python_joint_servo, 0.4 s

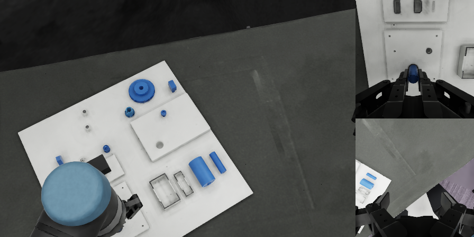R joints -204 -118 116 -89 -91 17, 325 -254 320, 1 -2 -100, -66 -75 0, 85. L joints -215 -92 140 -138 -90 -52, 362 159 60, 0 0 -100, 28 -96 0, 15. Camera 239 64 777, 39 -10 -91, -24 -97 0
right.servo_j([-3.569, -2.055, 2.016, -1.546, -1.584, 0.302])
right.gripper.move(0.085)
left.servo_j([-3.755, -1.607, 2.442, -2.406, -1.570, -0.901])
left.gripper.move(0.015)

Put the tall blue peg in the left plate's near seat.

left.servo_j([-3.755, -1.598, 2.445, -2.416, -1.570, -0.900])
left.gripper.move(0.003)
